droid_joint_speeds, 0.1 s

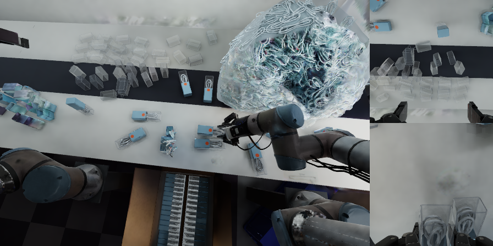R joints 106 -83 146 -163 -57 -70, 282 -106 42, 0 57 -82, -100 1 1, 42. L joints 73 -126 112 -103 -82 -15, 379 535 420, 48 0 -88, 0 100 0, 87. Camera 84 -8 754, 30 9 -95, 12 -99 -6

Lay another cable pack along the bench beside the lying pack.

[0.00, 0.11, 0.03, -0.14, 0.00, 0.00, 0.68, 0.00, 0.00, 0.00, 0.00, 0.00, 0.00, 0.00]
